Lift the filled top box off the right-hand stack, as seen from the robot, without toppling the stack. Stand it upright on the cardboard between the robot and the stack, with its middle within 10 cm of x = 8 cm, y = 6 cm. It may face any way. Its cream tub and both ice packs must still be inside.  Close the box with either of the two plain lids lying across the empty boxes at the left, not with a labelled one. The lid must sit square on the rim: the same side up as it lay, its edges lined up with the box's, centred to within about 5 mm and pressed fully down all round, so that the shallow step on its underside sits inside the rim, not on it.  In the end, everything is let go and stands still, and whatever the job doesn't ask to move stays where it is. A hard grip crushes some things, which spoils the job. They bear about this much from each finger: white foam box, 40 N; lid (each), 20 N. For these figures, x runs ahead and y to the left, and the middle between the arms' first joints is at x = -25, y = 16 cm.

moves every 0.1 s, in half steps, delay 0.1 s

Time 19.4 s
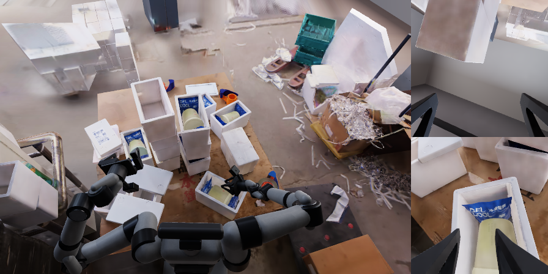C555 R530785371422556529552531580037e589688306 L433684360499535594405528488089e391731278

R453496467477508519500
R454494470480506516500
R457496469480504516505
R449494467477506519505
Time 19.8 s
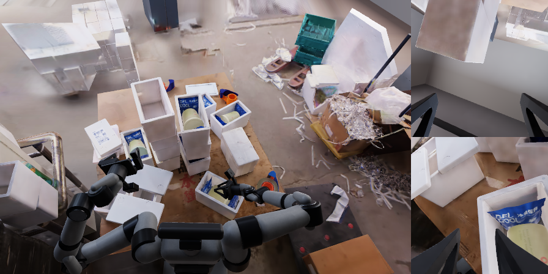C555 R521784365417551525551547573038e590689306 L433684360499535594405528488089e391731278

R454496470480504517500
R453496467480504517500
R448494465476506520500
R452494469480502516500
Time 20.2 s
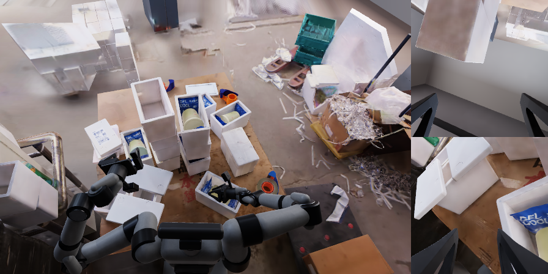C555 R512784359413543523547562563042e590692307 L433684360499535594405528488089e391731278

R452494469480502516500
R445492466476506520500
R450494468480504517500
R450494468480502517500
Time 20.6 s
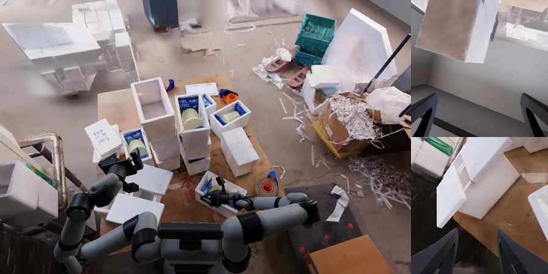C555 R502783352408535519540576552042e590695309 L433684360499535594405528488089e391731278

R446494469477506519500
R453492472482504516500
R451490473481504518500
R446492473478508521500
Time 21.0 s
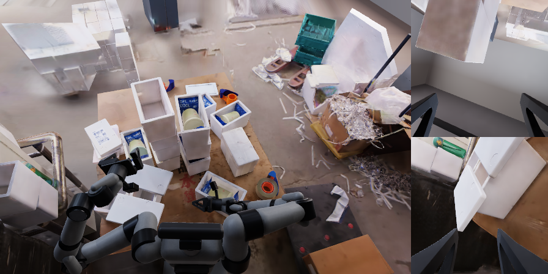C555 R493783346405527517532586540042e590701312 L433684360499535594405528488089e391731278

R454494474482504516500
R449492472482504516500
R446492473479506519500
R453492474481504518500
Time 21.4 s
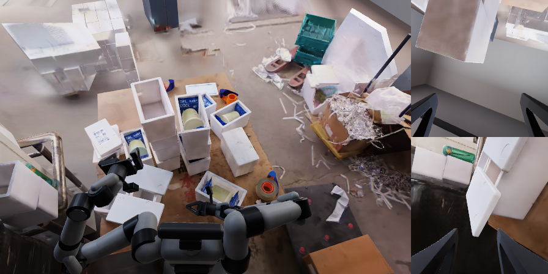C555 R484782340403518518522594526042e589708315 L433684360499535594405528488089e391731278

R454490476482504516500e495546507
R456492481482506516500
R455494477482506516500
R473496487490502509500
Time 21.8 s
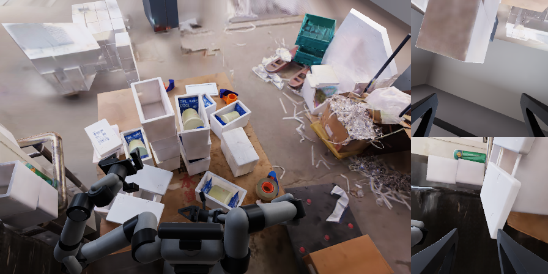C555 R475782334402508520511598514042e588717317 L433684360499535594405528488089e391731278

R477494493492502508500
R479494493491504507500
R475494492490504509500
R480494496492502508500
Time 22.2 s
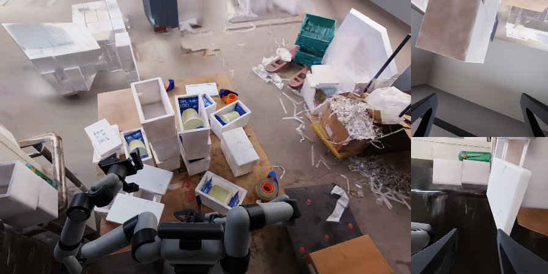C555 R470781331402504521506600507042e586722318 L433684360499535594405528488089e391731278

R486496498495502507500
R490496504
R490496502497502503500
R488496502496502505500
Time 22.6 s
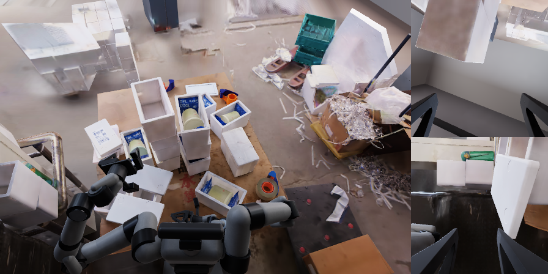C555 R467781329402502521502600503042e585726318 L433684360499535594405528488089e391731278

R487496501495502507500
R491496505
R499498508
R502498512
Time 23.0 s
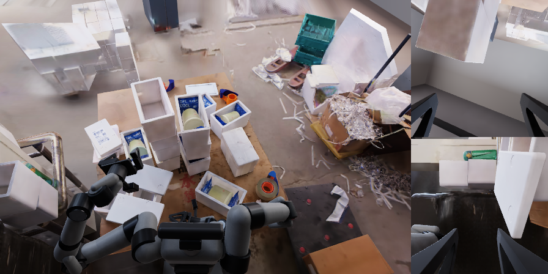C555 R465780327402500522500600500042e584728319 L433684360499535594405528488089e391731278

R501498509
R502498512
R502498512
R501498507
hold
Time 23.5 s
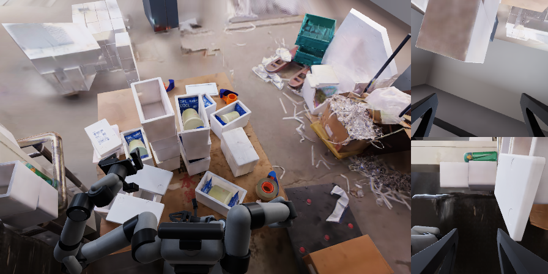C555 R465780328403499522499600501042e584728319 L433684360499535594405528488089e391731278

hold
R497510503
R492522503498500499500
R483544504496500500500
R477560503494500504500
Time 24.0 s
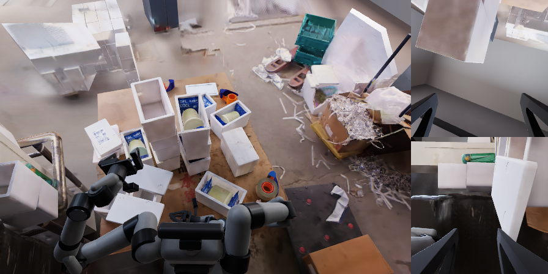C555 R464784330403500523500600501042e583730319 L433684360499535594405528488089e391731278

R483542499495498502500
R476538496494498504500
R467548501494498504500
R457548504
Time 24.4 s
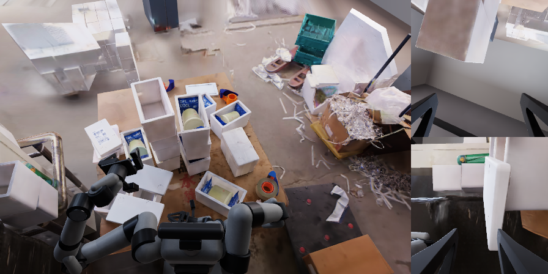C555 R461794332403499523499600498042e579738321 L433684360499535594405528488089e391731278

R452526500
R449504502
R455502503
R470504500
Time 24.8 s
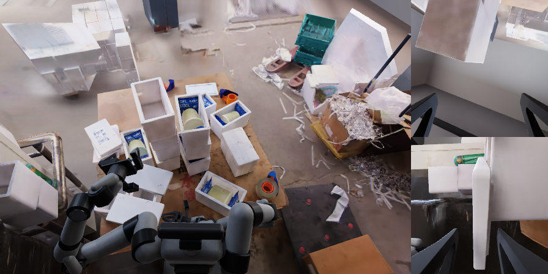C555 R453798333403498523497600497042e572746322 L433684360499535594405528488089e391731278

R476502501e487522495
R479504504e490520492
R479502498
R482504492
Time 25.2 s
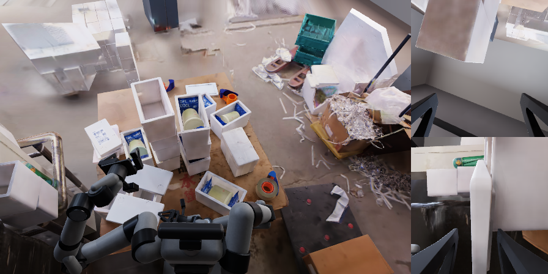C555 R448798335403498524497600496042e569749322 L433684360499535594405528488089e391731278

R487502495
R486502496
R484502497
R488500497500498500495
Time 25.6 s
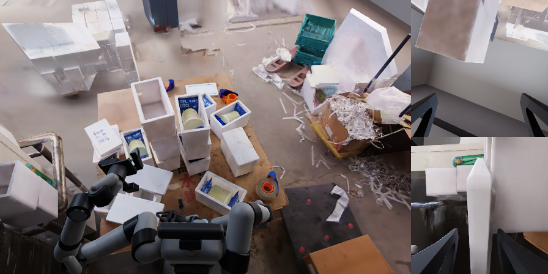C555 R446798335403498523497600496042e568751322 L433684360499535594405528488089e391731278

R493498495500498500495
R498502495498498499494
R498500495498498499494
R498500495501500498494
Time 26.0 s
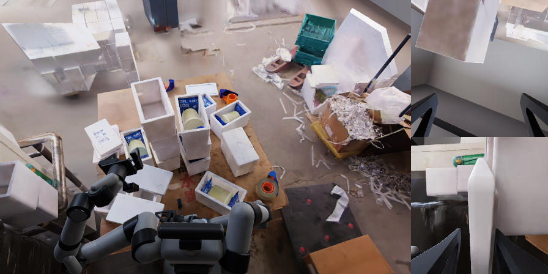C555 R445798335403497523496600496034e567751323 L433684360499535594405528488089e391731278

R500500496501500498494
R500504496499498497494
R500504496499498497494
R499502497500500500494
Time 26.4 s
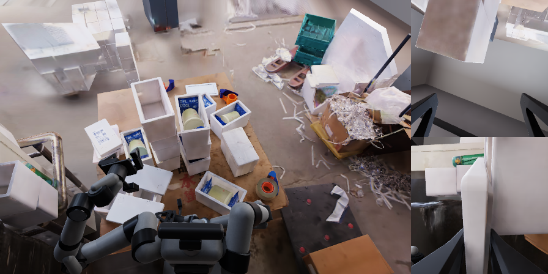C555 R445798335403498523497600496023e567751323 L433684360499535594405528488089e391731278

R499500497500500500494
R499500497500500500494
R501500498500500500495
R501500498500500500495
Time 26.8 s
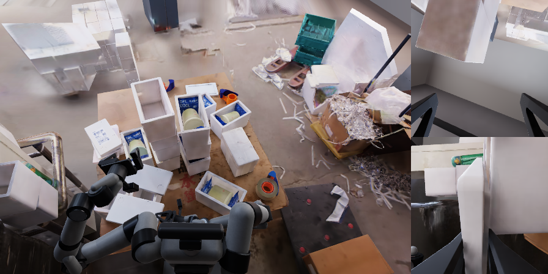C555 R445798335403498523497600496021e567752322 L433684360499535594405528488089e391731278

R500500500500500500507
R498498499
hold
hold
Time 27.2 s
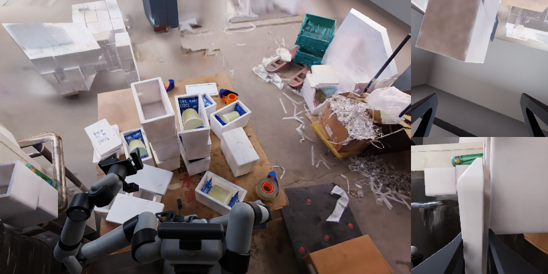C555 R445798335403498523497600496021e567751322 L433684360499535594405528488089e391731278

R503492499
R505484498502500501500
R516470498506500500500
R528466501507500499500
R549464508507502499500
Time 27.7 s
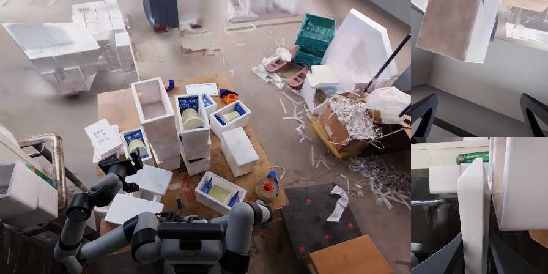C555 R445794333403496522495600497021e569749322 L433684360499535594405528488089e391731278

R563466509507504499500
R553482507505504498500
R556488511
R564484512504504502500
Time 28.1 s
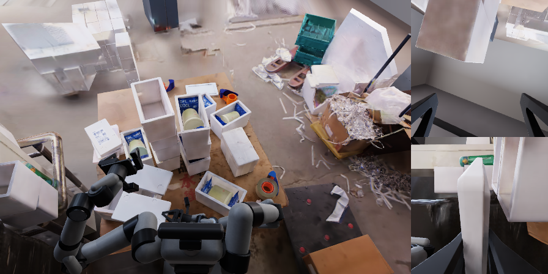C555 R455789334403497524497600500021e578741321 L433684360499535594405528488089e391731278

R576484510
R579490509500504500500
R577488508
R576488510500504500500
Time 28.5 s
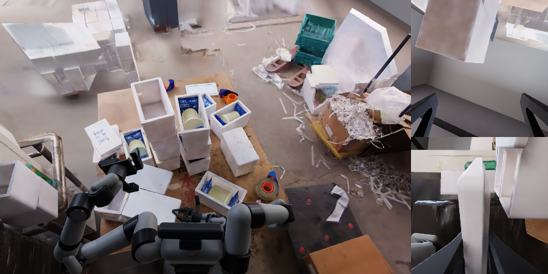C555 R469786336404496526496600501021e585731317 L433684360499535594405528488089e391731278

R551492508
R551490508
R560486506501502503500
R579490509500506500500
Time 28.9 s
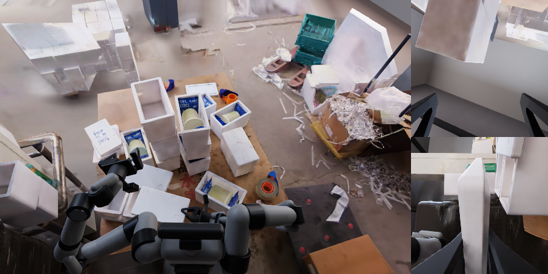C555 R480784337404496527496600501021e590723313 L433684360499535594405528488089e391731278

R553496507
R552494507500504500500
R560490506501504503500
R581494508500508500500
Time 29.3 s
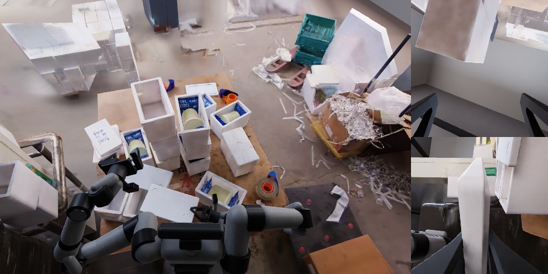C555 R491782338405496530496600501021e593715308 L433684360499535594405528488089e391731278

R554500505
R552500505500504500500
R563496505501504503500
R584498507500508500500
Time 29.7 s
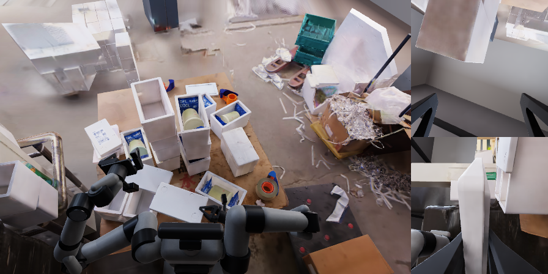C555 R502782338406496533496600501021e595709303 L433684360499535594405528488089e391731278

R556500506501506498500
R550496506502506501500
R561494504502506501500
R582498506501508498500
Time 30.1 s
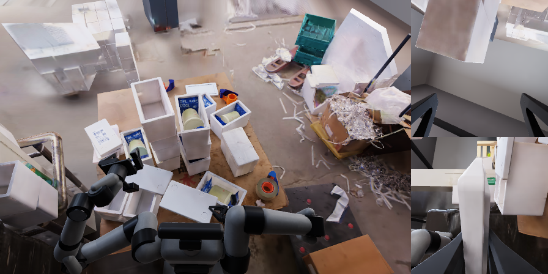C555 R513782339407496537496600501021e596704299 L433684360499535594405528488089e391731278

R558500507501506498500
R552496507502504501500
R562492507503506503500
R580496510503508499500
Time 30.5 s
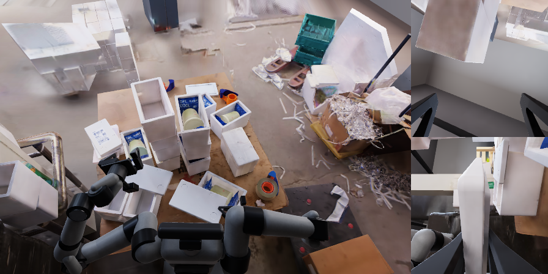C555 R527782339409496540496600501021e597700295 L433684360499535594405528488089e391731278

R556496506501506498500
R551492508502506501500
R564492507503506503500
R582496511502508501500
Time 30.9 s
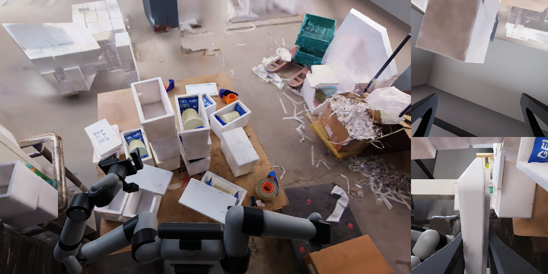C555 R536782340410496543496600501021e597698293 L433684360499535594405528488089e391731278

R554496505
R544496508502504501500
R548496509501504503500
R556502511502506501500
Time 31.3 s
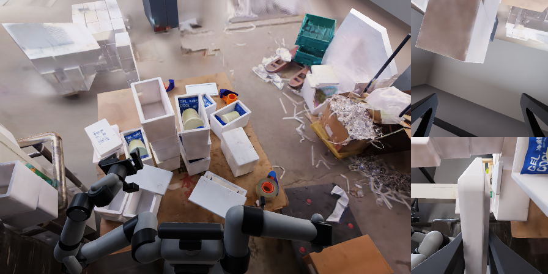C555 R550782341412497547498600502021e597697292 L433684360499535594405528488089e391731278

R531500504
R523504507
R524504515501504503500
R523508516
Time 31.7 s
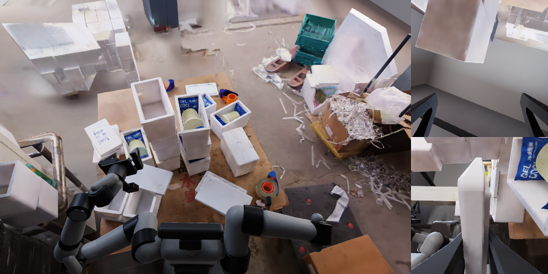C555 R556784342413498548499600502021e597698293 L433684360499535594405528488089e391731278

R514504513
R510504513
R507504514
R506506516
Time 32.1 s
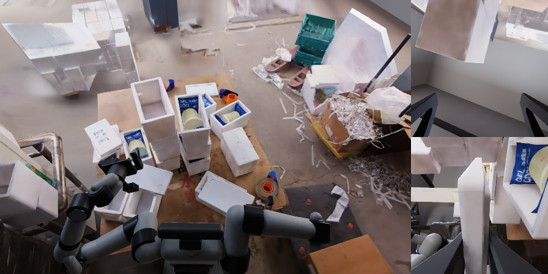C555 R557786343413498549498600502021e597699294 L433684360499535594405528488089e391731278

R505502515
R503502512
R503502512
R504500510
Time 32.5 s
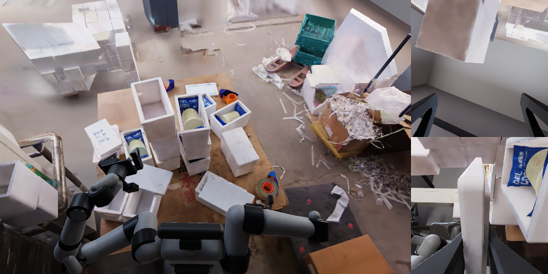C555 R558787345413498549498600502021e597701296 L433684360499535594405528488089e391731278

R503496508
R504494506
R504494506
R504494506
R504494506
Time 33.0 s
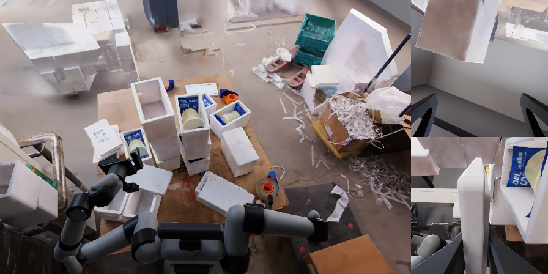C555 R558788345413497549498600502021e597702296 L433684360499535594405528488089e391731278

R502496505
R500498504
hold
hold
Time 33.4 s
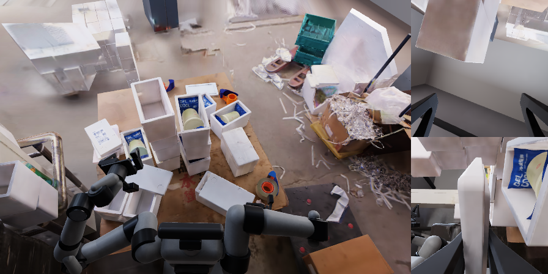C555 R558787346413496549497600502021e597702296 L433684360499535594405528488089e391731278

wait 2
R500504504
R502508510
R502518520496500498500
R504526528
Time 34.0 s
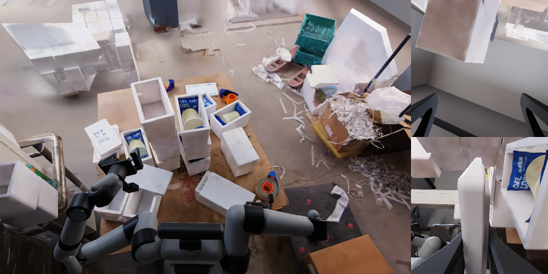C555 R559788347413496550497600502021e597703297 L433684360499535594405528488089e391731278

R503532534497500497500
R502536531495500496500
R499526517495498496500
R498526510
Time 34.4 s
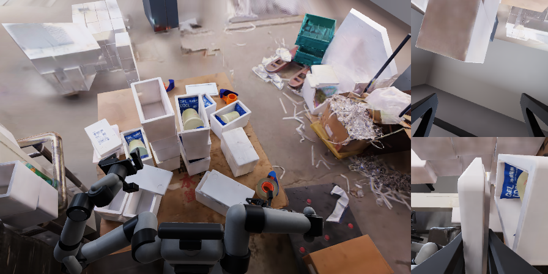C555 R560793354413498550498600501021e597708301 L433684360499535594405528488089e391731278

R501528509
R499528508
R497522503
R498520499
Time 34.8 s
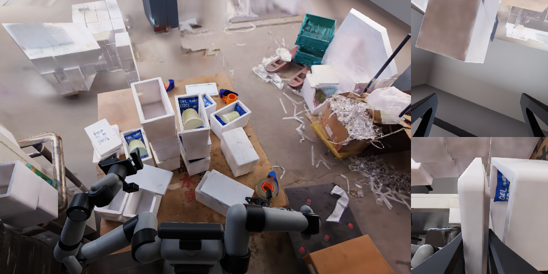C555 R560797356413499549499600500021e596712304 L433684360499535594405528488089e391731278

R499520497e504516495
R497520497e505516493
R496520490
R501526483493498495500
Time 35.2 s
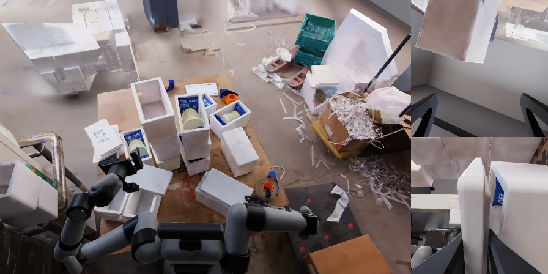C555 R560799358413497550497600501021e596715304 L433684360499535594405528488089e391731278

R501516492
R502510494
R498506495
R498506495
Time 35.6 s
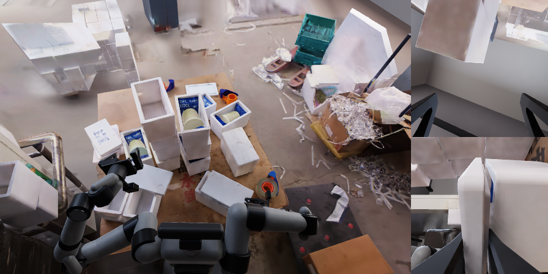C555 R560801357413500550499600499021e596716304 L433684360499535594405528488089e391731278

R499504497
hold
hold
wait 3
R500500500500500500515
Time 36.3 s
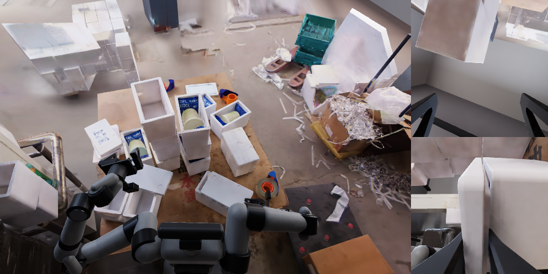C555 R560802356413500549500600499021e596716304 L433684360499535594405528488089e391731278

R500500500500500500515
R500500500500500500510
hold
hold
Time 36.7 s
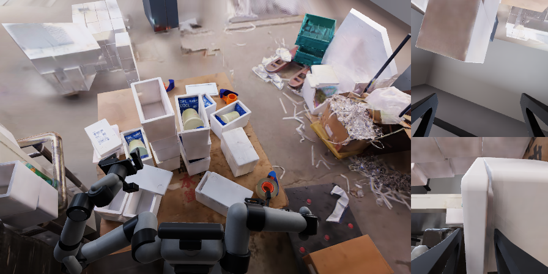C555 R560802356413500549500600499035e596716304 L433684360499535594405528488089e391731278

hold
R521500487
R541500476
R551498472
R553496472
R531504483503502503500
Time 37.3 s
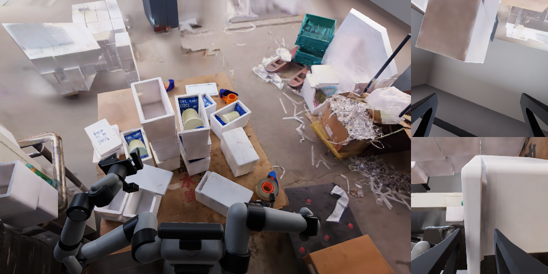C555 R567803352413501549500600498035e596716303 L433684360499535594405528488089e391731278

R512512488502502505500
R499520493501500507495
R490522498503500508495
R482512507504500506493e502522496
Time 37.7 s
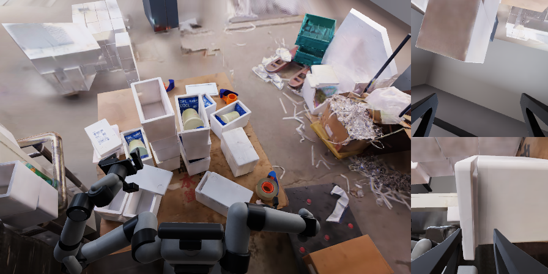C555 R570806349413500550498600498032e596719303 L433684360499535594405528488089e391731278

R474502511e504508491
R469498513
R474500511
R476498516
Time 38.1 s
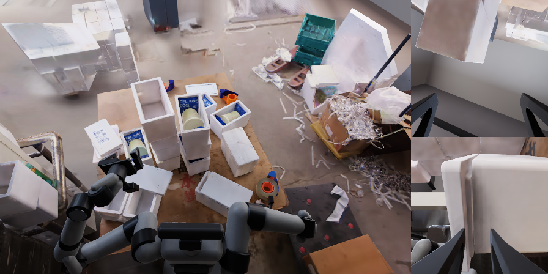C555 R564807352413497549496600499026e596722303 L433684360499535594405528488089e391731278

R477496519
R480498516
R486496512
R487496510
